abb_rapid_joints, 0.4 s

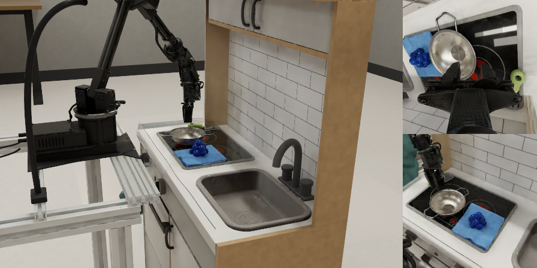R joints 36 30 14 -16 64 57, 266 142 114, -8 -39 -92, 19 90 -40, 31. Camera -100 -1027 513, 31 89 -34, 95 -33 1
MoveAbsJ [35.7,29.6,14.2,-15.9,64.2,56.7], vmax, fine, tool0;
g_MoveTo 31.4;

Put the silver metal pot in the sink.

MoveAbsJ [37.7,30.2,12.9,-16.1,65.2,57.1], vmax, fine, tool0;
g_MoveTo 30.5;
